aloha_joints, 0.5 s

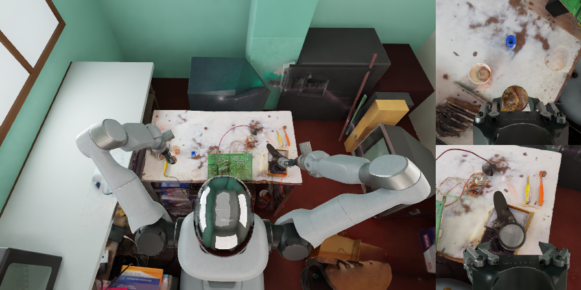R joints -95 -45 21 120 122 -9 5, 435 -341 139, 45 12 -88, 27 -96 0, 91. L joints 118 59 -34 -98 -93 16 26, 461 288 76, 9 -16 -98, -86 -50 0, 49. Camera -138 6 1298, 50 2 -87, 3 -100 -1
[2.061, 1.033, -0.585, -1.710, -1.629, 0.287, 0.447, 0.48, -1.651, -0.787, 0.359, 2.102, 2.133, -0.150, 0.094, 0.89]

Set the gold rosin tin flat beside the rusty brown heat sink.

[2.198, 0.887, -0.504, -1.475, -1.442, 0.162, 0.565, 0.37, -1.651, -0.787, 0.359, 2.102, 2.133, -0.150, 0.094, 0.89]
